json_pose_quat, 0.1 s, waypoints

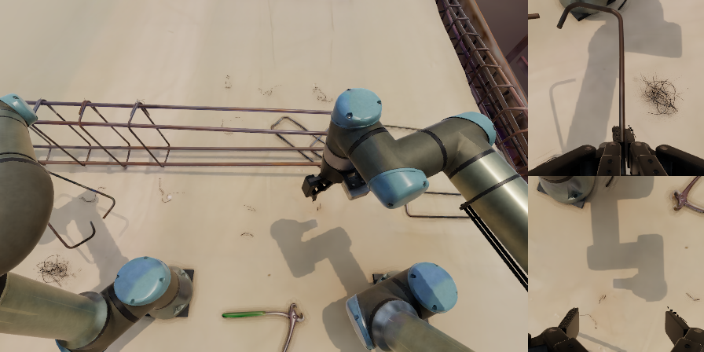R 211 -110 285, 1 -2 -100, -37 93 -2, 88. L 193 717 180, -29 -26 -92, -77 64 6, 7. Camera -125 33 956, 49 3 -87, 2 -100 -2
{"right": {"position": [0.211, -0.110, 0.285], "rotation": [0.002, -0.186, 0.982, -0.009], "gripper": 0.088}, "left": {"position": [0.193, 0.717, 0.180], "rotation": [0.192, 0.422, -0.884, 0.055], "gripper": 0.007}}

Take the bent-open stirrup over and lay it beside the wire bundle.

{"right": {"position": [0.210, -0.111, 0.285], "rotation": [0.004, -0.191, 0.982, -0.005]}, "left": {"position": [0.182, 0.705, 0.060], "rotation": [0.191, 0.422, -0.884, 0.055], "gripper": 0.000}}
